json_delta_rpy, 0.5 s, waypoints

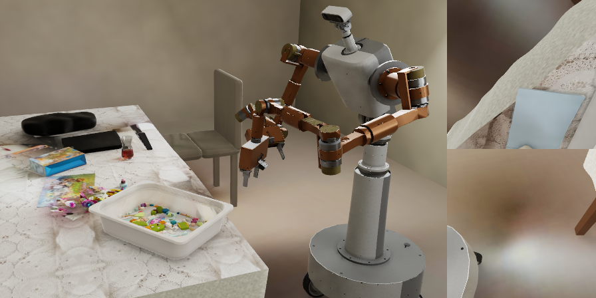R 486 -66 124, -1 82 -57, 100 2 1, 84. L 689 169 151, 7 -9 -99, 73 68 -1, 84. Base. Camera 1338 1692 871, -32 -89 -34, -94 34 0

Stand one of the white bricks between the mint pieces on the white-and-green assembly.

{"right": {"position": {"x": 0.2, "y": 0.0, "z": 0.0}}, "left": {"position": {"x": 0.0, "y": -0.2, "z": 0.0}, "rotation": {"roll": -0.1, "pitch": 0.0, "yaw": 0.1}}, "base": {"forward": 24.3, "left": -0.1, "turn_left": -0.3}}
